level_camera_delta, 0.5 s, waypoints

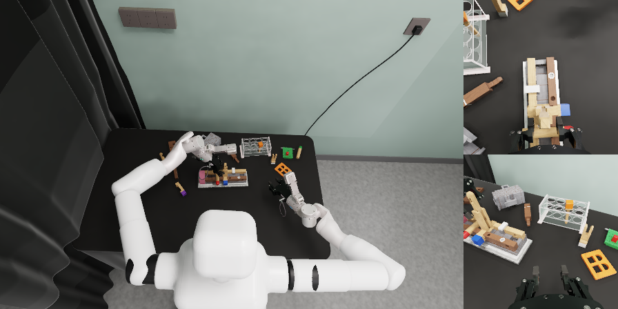R 235 1167 581, -42 42 80, 88 -1 47, 32. L -18 1183 660, 49 87 2, 5 0 -100, 33. Camera 1309, 2 85 53, 100 -3 0

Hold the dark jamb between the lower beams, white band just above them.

R498502512501498497494 L488490500502495497501
